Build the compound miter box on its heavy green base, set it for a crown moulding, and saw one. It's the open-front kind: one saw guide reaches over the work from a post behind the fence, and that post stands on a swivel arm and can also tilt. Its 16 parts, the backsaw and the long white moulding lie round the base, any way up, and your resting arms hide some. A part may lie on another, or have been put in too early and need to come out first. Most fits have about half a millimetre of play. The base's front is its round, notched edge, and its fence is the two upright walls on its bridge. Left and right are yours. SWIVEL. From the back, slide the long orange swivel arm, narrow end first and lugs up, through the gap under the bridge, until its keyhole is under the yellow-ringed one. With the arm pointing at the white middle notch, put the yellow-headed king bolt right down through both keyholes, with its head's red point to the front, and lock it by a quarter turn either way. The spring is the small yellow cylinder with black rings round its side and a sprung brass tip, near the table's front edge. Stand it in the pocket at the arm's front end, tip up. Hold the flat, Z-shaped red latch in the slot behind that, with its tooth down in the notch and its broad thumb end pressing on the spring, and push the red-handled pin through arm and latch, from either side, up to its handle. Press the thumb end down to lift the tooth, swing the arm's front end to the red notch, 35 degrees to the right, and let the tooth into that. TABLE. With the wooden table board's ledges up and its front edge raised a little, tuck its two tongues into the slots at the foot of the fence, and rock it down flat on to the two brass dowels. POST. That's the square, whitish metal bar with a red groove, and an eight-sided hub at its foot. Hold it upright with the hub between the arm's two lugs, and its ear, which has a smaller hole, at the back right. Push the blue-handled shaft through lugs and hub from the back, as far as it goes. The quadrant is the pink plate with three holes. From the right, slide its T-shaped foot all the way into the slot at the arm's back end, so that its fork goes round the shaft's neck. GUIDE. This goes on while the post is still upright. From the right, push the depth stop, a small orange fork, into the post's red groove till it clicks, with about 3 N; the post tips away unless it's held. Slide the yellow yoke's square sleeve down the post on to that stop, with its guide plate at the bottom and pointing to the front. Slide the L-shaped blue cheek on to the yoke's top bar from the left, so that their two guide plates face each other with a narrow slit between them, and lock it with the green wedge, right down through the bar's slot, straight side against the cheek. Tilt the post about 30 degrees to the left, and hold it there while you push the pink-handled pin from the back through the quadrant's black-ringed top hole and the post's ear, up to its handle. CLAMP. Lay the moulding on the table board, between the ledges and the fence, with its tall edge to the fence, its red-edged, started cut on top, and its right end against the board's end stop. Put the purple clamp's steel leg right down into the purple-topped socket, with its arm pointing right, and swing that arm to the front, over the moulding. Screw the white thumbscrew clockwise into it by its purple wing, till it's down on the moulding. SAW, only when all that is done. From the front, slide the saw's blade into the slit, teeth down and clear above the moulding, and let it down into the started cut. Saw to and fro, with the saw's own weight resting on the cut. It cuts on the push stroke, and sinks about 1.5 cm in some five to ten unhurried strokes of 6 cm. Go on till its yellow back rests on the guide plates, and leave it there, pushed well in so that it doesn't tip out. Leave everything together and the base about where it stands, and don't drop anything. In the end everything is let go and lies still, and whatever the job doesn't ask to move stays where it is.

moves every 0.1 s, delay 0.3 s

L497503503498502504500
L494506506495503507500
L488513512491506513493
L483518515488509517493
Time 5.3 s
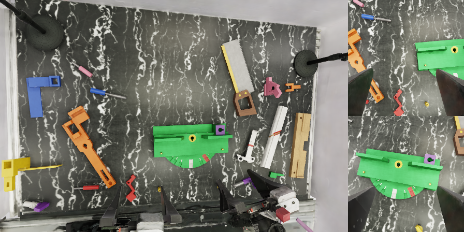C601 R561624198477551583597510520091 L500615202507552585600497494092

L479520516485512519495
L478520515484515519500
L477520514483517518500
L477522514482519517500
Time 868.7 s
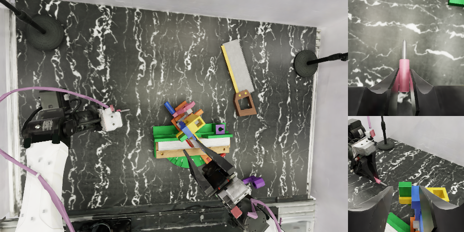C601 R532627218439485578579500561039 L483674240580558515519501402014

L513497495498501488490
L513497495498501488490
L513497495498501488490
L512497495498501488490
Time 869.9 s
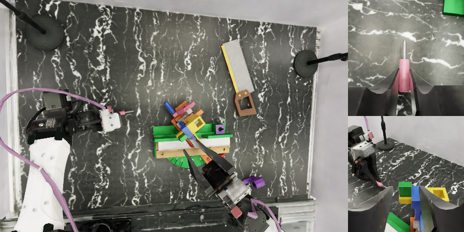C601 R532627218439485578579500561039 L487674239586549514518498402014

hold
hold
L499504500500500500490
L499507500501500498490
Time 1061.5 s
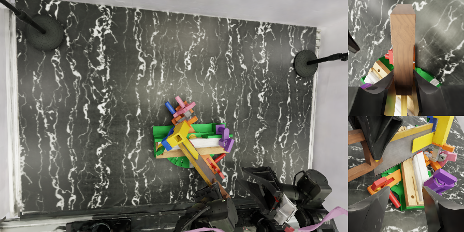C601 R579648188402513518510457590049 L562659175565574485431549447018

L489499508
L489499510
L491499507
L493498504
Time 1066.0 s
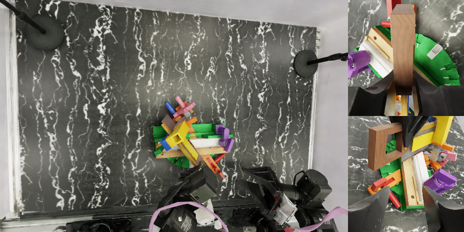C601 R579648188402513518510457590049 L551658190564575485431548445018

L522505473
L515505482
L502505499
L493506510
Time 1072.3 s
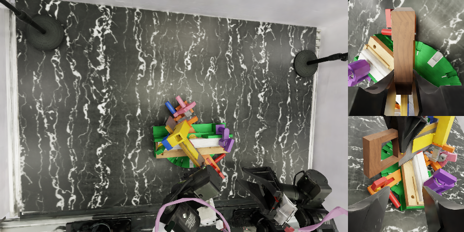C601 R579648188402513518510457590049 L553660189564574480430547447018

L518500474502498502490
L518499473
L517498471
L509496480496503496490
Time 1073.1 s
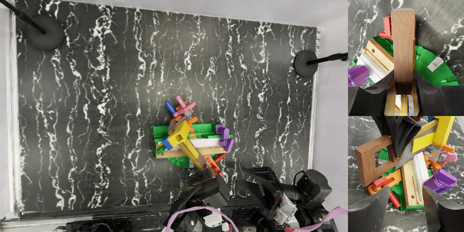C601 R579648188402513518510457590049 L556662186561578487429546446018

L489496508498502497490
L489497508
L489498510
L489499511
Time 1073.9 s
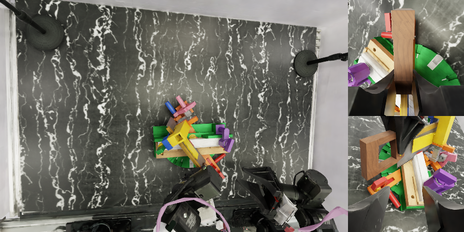C601 R579648188402513518510457590049 L554661188565574480430547447018

L489500513503498503490
L490500511503497503490
L492500510503497503490
L492500509503497503490
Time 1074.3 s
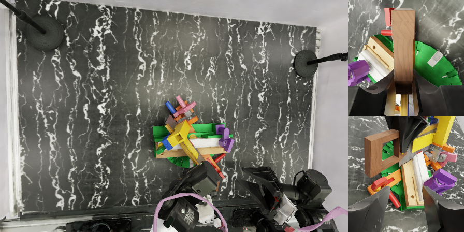C601 R579648188402513518510457590049 L553660189565573478429547447018

L492500509503497503490
L492500509503497503490
L493499508503497503490
L494499507503497503490
L496499504502498502490
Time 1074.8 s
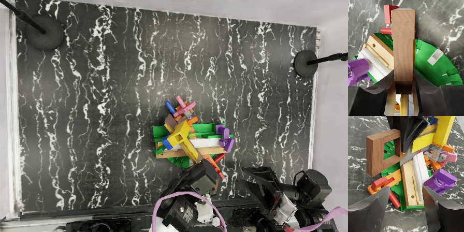C601 R579648188402513518510457590049 L552661190565573479429547447018

L497498503
L498498502
L499498501
L500498499
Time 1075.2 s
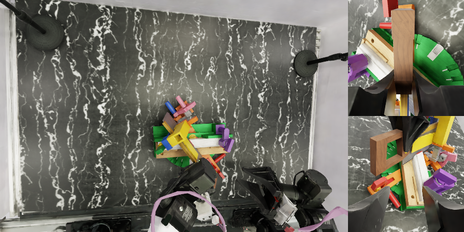C601 R579648188402513518510457590049 L551661191564575481429547447018

L501497498
L501497498
L501497498
L501497498
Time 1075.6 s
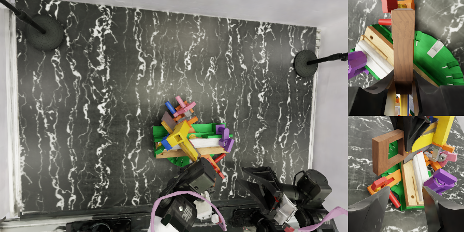C601 R579648188402513518510457590049 L551661192563576482429547447018

L501497498
L501497498
L502497494497502497490
L503496491496504496490
L505496486494505495490
L507495481493507494490
L515496473494507494490
L522496464494507494490
L527496457494507494490
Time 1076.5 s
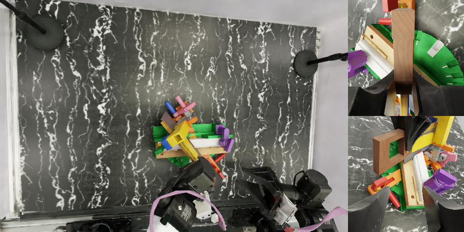C601 R579648188402513518510457590049 L550661193563575482429547447018

L528497452494506494490
L518497467495505495490
L506497484495504495490
L496496499495503496490
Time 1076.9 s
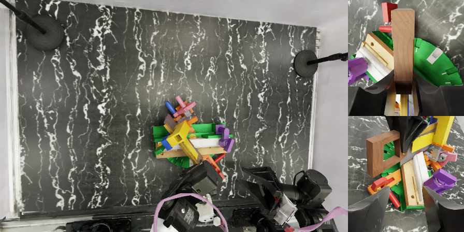C601 R579648188402513518510457590049 L554661187564574479429547448018

L492497504495504496490
L487497511496504496490
L486498515497504497490
L493498506496505497490
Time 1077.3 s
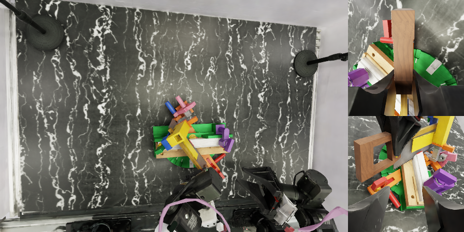C601 R579648188402513518510457590049 L554661186565573478429547448018

L500498497496506497490
L511498481496506497490
L519498470496506497490
L526499462495505497490
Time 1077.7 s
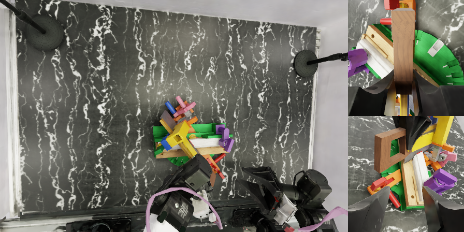C601 R579648188402513518510457590049 L549661193565573480430548447018

L529499456495505497490
L525500460495504496490
L518499469496503496490
L507499485496503496490
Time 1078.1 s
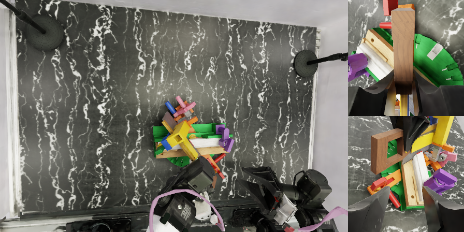C601 R579648188402513518510457590049 L553661189564574479429547448018

L499499496496503496490
L499499496496504496490
L496499499496505496490
L494500502496504497490
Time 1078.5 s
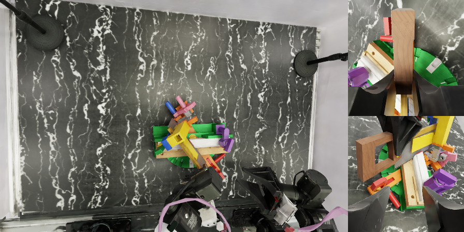C601 R579648188402513518510457590049 L555661186564574479429547447018

L494500503496504497490
L497500501496504497490
L500500498496505497490
L501500497496505497490
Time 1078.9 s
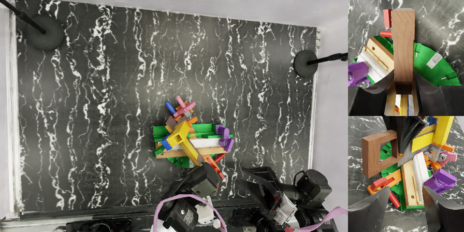C601 R579648188402513518510457590049 L552661189565573479430548447018

L501500498496505498490
L500500499496504498490
L499500500496504498490
L500501499497504497490
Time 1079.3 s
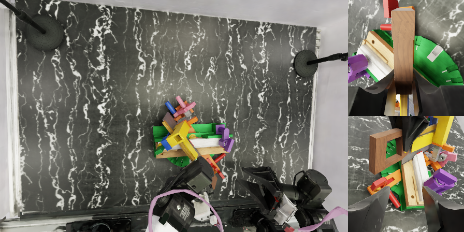C601 R579648188402513518510457590049 L551661191565572479430548448018

L502501497497504497490
L504501494497504497490
L505501493496504498490
L505501492496504498490
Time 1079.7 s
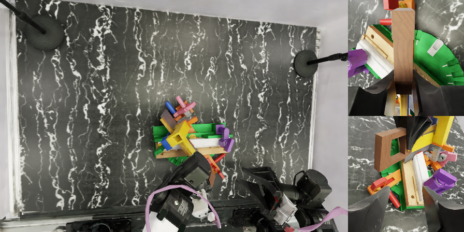C601 R579648188402513518510457590049 L549661194565573479430548447018

L505501492496504498490
L505501493497504497490
L505501493497503497490
L505501493497503498490
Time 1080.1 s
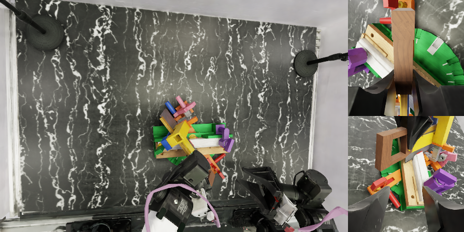C601 R579648188402513518510457590049 L549661194565573478429548448018

L505501493498503498490
L504501495
L503502495
L502502495
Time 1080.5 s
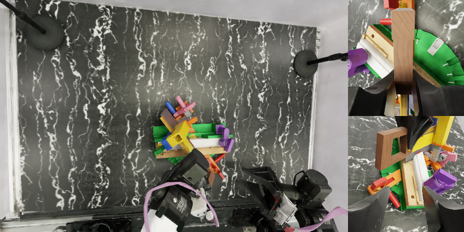C601 R579648188402513518510457590049 L549661194566571477430548448018

L502501496
L501501496
L501502497
L501502497
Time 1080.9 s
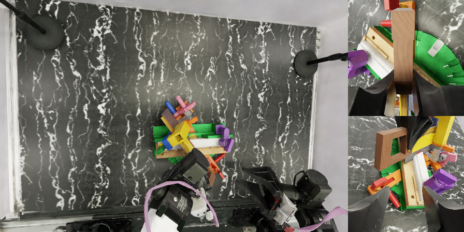C601 R579648188402513518510457590049 L549660193566571476429548448018

L501502497
L500502497
L500502497
L500502497
L499502497
L499502497
L499502498
L499502498
L500502498
L506501490500499502490
L513500482500499503490
L519500474500499503490
L525500466
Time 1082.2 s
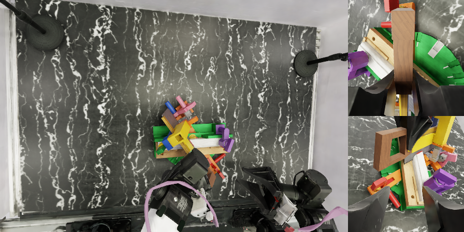C601 R579648188402513518510457590049 L550661193567570475430548448018

L524499466
L520496474
L508494492500496500490
L499494504500497500490
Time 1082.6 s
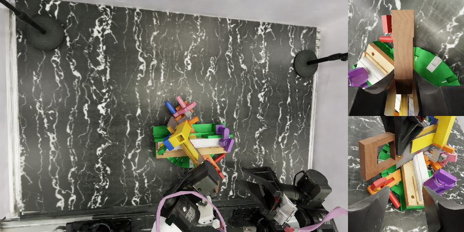C601 R579648188402513518510457590049 L556662184564572474427547450018

L489493517500497499490
L484493524
L479493530
L476493535501497501490
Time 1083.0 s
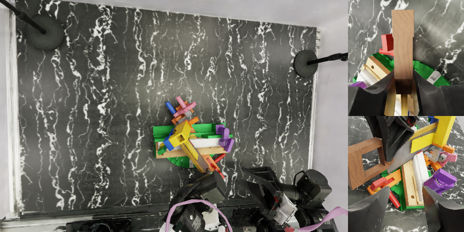C601 R579648188402513518510457590049 L558663181564573474427547450018

L477495535502496503490
L478496534505494505490
L487497524507493506490
L494498515508492506490
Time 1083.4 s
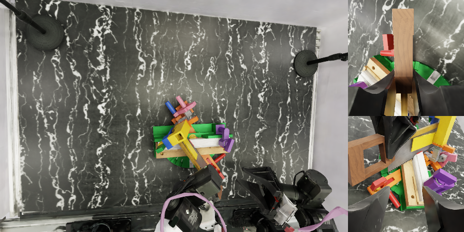C601 R579648188402513518510457590049 L557661181566567466427547450018

L500498507508491506490
L505498501508491506490
L505497500507491505490
L504495500505493504490
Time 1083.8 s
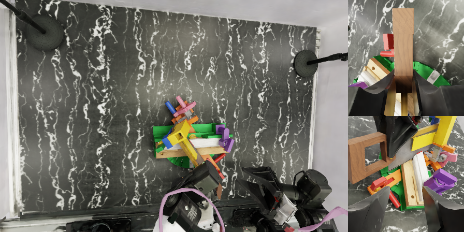C601 R579648188402513518510457590049 L557662181566567467427547451018

L495494509503494503490
L489493518502495502490
L488492518502496501490
L484492523502496501490
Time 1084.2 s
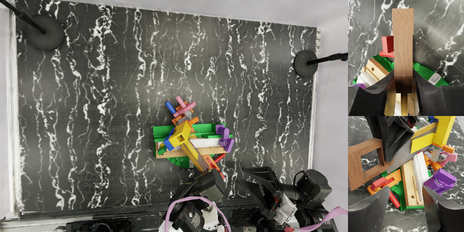C601 R579648188402513518510457590049 L559663180565571472427547450018

L482492526502496501490
L480492529502496502490
L481494529503495503490
L480495532504494504490
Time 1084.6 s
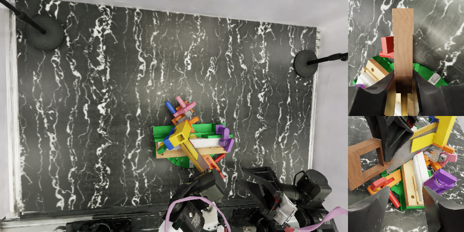C601 R579648188402513518510457590049 L558663180565570470427547451018

L480497534506493505490
L478497536506492505490
L477498539507492506490
L476498541508491507490
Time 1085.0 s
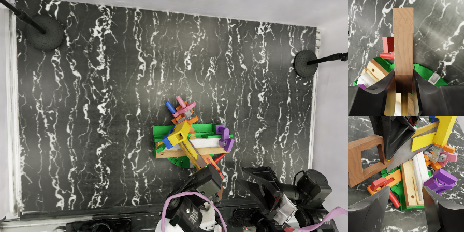C601 R579648188402513518510457590049 L558662180566567466427547451018

L475499542508491507490
L476500541509490508490
L477500541509490508490
L477500541510489508490
